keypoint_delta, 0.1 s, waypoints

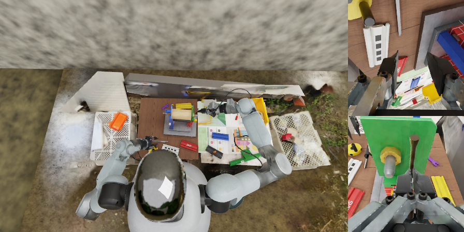R 154 1087 408, -86 50 8, 9 -1 100, 3. L -120 1225 239, 56 78 28, 8 -39 92, 34. Camera 1337, 0 94 33, 100 0 0

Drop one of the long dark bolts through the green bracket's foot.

R489505513499498493498501484 L499501500502496504501500496
